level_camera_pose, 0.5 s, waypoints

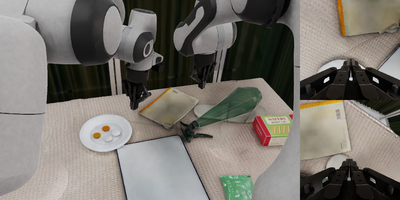R 197 628 884, 6 100 5, 75 -8 65, 1. L -56 643 778, -12 99 -10, 72 1 -70, 1. Camera 726, 0 62 78, 100 0 0
R549657471506600505575492565001 L486661445488599490572501430001

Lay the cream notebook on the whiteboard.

R549662480506600507565491575000 L491663448490599488577500436000
